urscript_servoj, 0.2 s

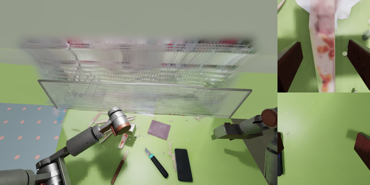R joints 113 -70 -81 -116 23 125 3, 382 -426 164, 25 1 -97, -1 -100 -1, 84. L joints -110 -99 148 -87 -4 95 -40, 474 92 42, 19 -6 -98, -33 -95 0, 53. Torso joints 84. Base. Camera 61 -1 814, 71 1 -71, 1 -100 -1
servoj([1.9743, -1.2195, -1.4152, -2.0178, 0.4097, 2.1902, 0.0437]) # right
rq_move(0) # right
servoj([-1.9112, -1.7266, 2.5859, -1.5098, -0.0739, 1.6631, -0.7049]) # left
rq_move(95) # left
set_torso([0.084])
set_base([0.000, 0.000, 0.0000])

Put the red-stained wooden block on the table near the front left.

servoj([-1.9097, -1.7265, 2.5859, -1.5045, -0.0728, 1.6566, -0.7049]) # left
rq_move(98) # left
set_base([0.000, 0.000, 0.0006])
